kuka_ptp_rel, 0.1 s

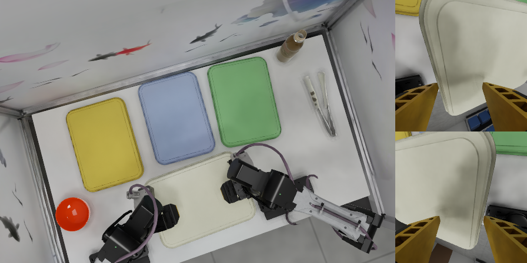R joints 45 59 58 -76 -14 46, 101 -151 186, -2 33 -95, 0 -95 -33, 74. L joints -56 67 63 -70 13 -57, 100 99 189, -3 -34 -94, 0 -94 34, 74. Camera 230 -65 1212, 7 -3 -100, -34 -94 0

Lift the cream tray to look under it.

R: PTP_REL {A1 0.60, A2 -0.40, A3 -2.67, A4 2.22, A5 0.20, A6 0.34}
R: GRIP(73.3)
L: PTP_REL {A1 -0.21, A2 -0.61, A3 -2.85, A4 2.21, A5 -0.02, A6 -0.29}
L: GRIP(72.8)
